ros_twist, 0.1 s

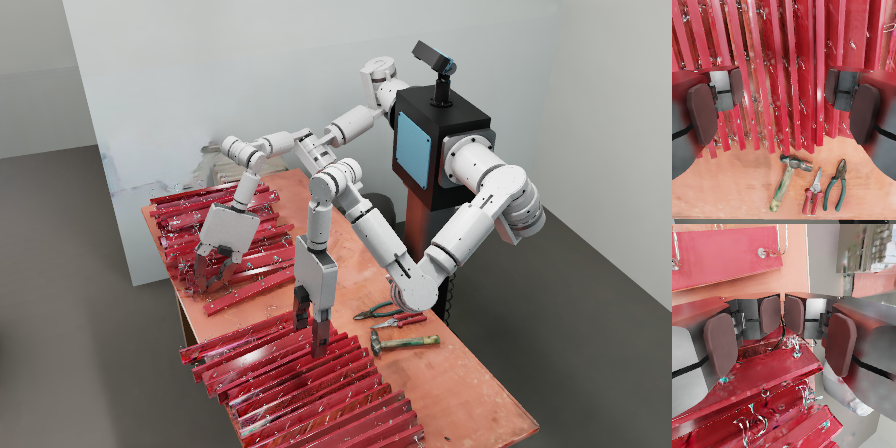R 760 -47 46, 49 13 -87, 87 -5 48, 15. L 551 390 164, 10 3 -99, 8 -100 -2, 101. Camera 871 1474 1298, -28 -78 -56, -94 34 0

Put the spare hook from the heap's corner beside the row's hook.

right_twist: {linear: {x: -0.020, y: 0.017, z: 0.048}, angular: {x: 0.00, y: 0.00, z: 0.00}}
right_gripper: {position: 0.015}
left_twist: {linear: {x: 0.000, y: 0.000, z: 0.000}, angular: {x: 0.00, y: 0.00, z: 0.00}}
left_gripper: {position: 0.101}
